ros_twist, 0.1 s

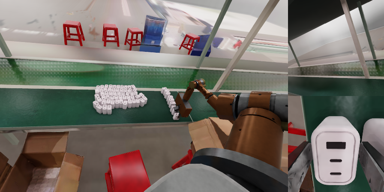R 440 -733 46, 0 0 -100, 86 -50 0, 36. L 691 457 507, 97 0 24, 8 -94 -34, 84. Base. Head -40 45. Camera 150 -35 787, 52 -54 -66, -62 -77 15

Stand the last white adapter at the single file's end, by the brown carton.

right_twist: {linear: {x: 0.010, y: -0.001, z: 0.076}, angular: {x: 0.00, y: 0.00, z: 0.00}}
right_gripper: {position: 0.034}
left_twist: {linear: {x: 0.000, y: 0.000, z: 0.000}, angular: {x: 0.00, y: 0.00, z: 0.00}}
left_gripper: {position: 0.084}
cmd_vel: {linear: {x: 0.000, y: 0.000}, angular: {z: 0.00}}
head: {pan: 0.00, tilt: 0.00}
